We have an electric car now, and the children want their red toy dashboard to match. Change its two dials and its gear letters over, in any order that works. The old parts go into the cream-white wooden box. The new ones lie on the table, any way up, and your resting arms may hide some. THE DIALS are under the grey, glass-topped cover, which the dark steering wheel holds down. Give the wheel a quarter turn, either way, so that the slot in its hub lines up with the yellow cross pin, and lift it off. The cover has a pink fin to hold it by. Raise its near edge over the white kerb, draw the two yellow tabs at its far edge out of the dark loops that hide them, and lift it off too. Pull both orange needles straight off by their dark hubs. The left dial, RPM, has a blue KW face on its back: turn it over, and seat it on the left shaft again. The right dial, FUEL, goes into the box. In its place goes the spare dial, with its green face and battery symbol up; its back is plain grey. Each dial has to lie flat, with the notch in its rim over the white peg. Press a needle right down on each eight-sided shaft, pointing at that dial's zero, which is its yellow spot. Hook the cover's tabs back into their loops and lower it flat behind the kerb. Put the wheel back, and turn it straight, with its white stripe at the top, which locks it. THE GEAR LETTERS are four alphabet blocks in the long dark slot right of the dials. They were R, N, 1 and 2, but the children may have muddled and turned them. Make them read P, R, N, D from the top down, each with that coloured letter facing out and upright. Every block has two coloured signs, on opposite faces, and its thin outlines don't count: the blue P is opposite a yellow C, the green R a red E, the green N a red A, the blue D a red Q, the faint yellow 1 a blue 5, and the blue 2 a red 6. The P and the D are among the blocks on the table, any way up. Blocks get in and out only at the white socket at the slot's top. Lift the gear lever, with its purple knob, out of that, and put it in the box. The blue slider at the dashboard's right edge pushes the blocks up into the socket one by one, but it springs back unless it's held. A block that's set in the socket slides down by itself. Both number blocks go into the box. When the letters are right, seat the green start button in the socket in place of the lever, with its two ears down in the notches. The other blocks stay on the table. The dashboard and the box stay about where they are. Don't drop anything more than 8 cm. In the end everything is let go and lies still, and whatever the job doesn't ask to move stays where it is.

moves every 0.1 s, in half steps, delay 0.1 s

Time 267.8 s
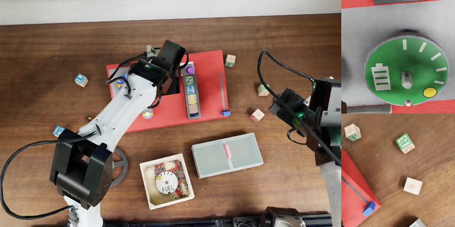C570 R579666318504580560583530454088 L495691344492591540599505510083

L453452485492542518500
L446460494490546519493
L444472490486550519493
L450482488483552518493
L452484487484554515500
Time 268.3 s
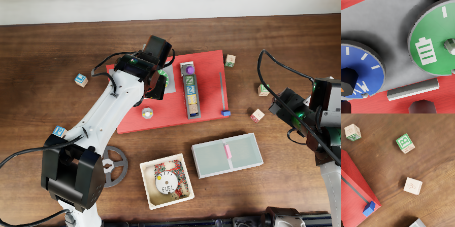C570 R579666318504580560583530454088 L484688341486594533597520485076

L455484490486554512495
L454486488484556513500
L455490484483556511495
L455492486482558509500
L455492484481558508495
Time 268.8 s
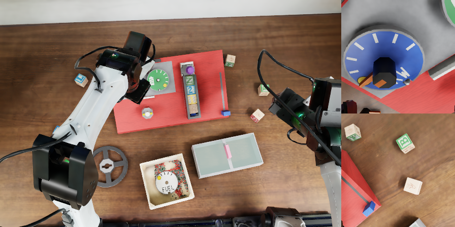C570 R579666318504580560583530454088 L473688339484595525584526453068

L456494483483558507500
L459496484483558505495
L459500480482558503500
L459504478481558501495
L459508478481560501500
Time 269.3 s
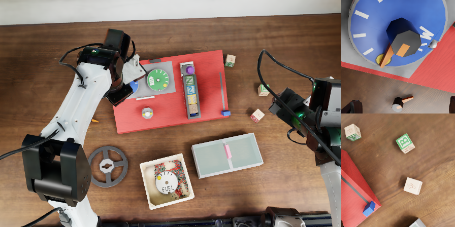C570 R579666318504580560583530454088 L463689337485597519562524425061

L459512474480560499495
L462518470478560498500
L462524466477560496495
L464530465476560495500
L464536460475560493494
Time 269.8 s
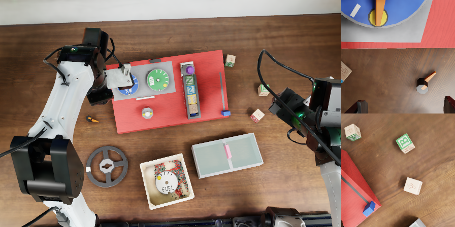C570 R579666318504580560583530454088 L453690335487598514532518407053

L466542460475562491500
L468548459477562490500
L470554458476562488500
L473562459478558488500
L478564466481554486500
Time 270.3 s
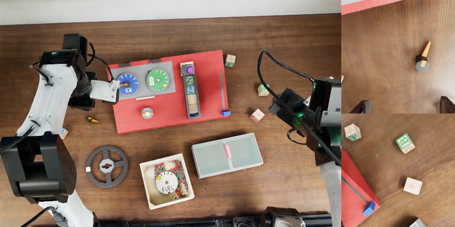C570 R579666318504580560583530454088 L443694331491599508498508400049

L485564469481546486500
L498562473484534487500
L506558478486522486500
L511554478487514488500
L509550479488508487500
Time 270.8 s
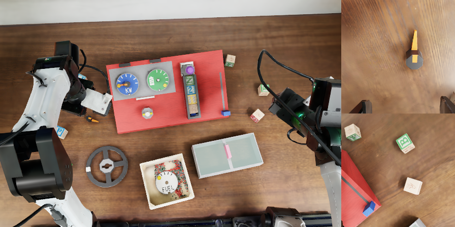C570 R579666318504580560583530454088 L438701329494600505476504403049

L508548477488504487500
L508548477488502487500
L508548477489502489500
L508546477489502489500
L509540475489502489500
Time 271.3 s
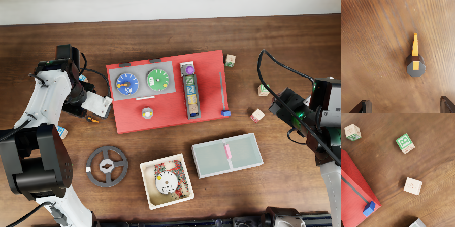C570 R579666318504580560583530454088 L438705329495600505473504404049

L510534477489500489500
L510530477489500489500
L509528479489498489500
L509528479489498489500
L509528479489498489500
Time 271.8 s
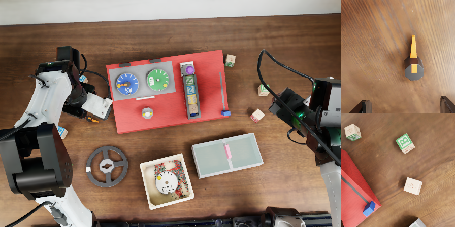C570 R579666318504580560583530454088 L438706328495600505472503404049

L510524481490500491500
L508516488493500494500
L506506493
L503502497
hold
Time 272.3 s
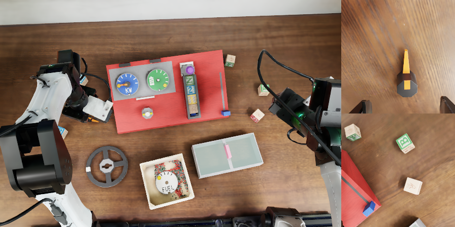C570 R579666318504580560583530454088 L439709326499600501472501404049

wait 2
L497500499
L497500497498502501500
L497498497
L497498497
L497498499
hold
